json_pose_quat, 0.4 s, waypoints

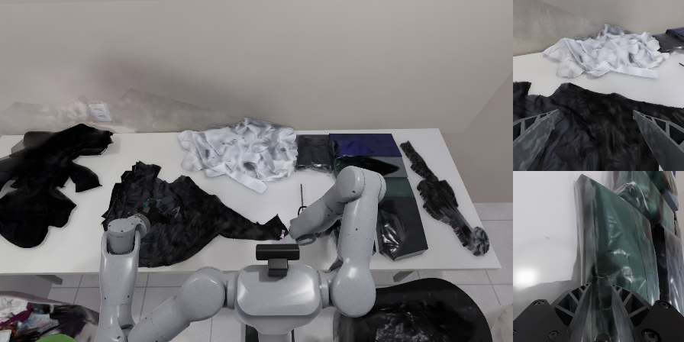R 326 -268 43, 34 -65 -68, 0 -72 69, 17. L 353 395 206, 76 -32 -57, -38 -92 1, 83. Camera -200 39 1247, 56 1 -83, -1 -100 -2
{"right": {"position": [0.326, -0.268, 0.043], "rotation": [0.366, 0.914, 0.062, 0.162], "gripper": 0.017}, "left": {"position": [0.353, 0.395, 0.206], "rotation": [0.096, 0.869, -0.171, 0.454], "gripper": 0.083}}

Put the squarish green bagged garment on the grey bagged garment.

{"right": {"position": [0.324, -0.270, 0.170], "rotation": [0.412, 0.889, 0.103, 0.173], "gripper": 0.000}}
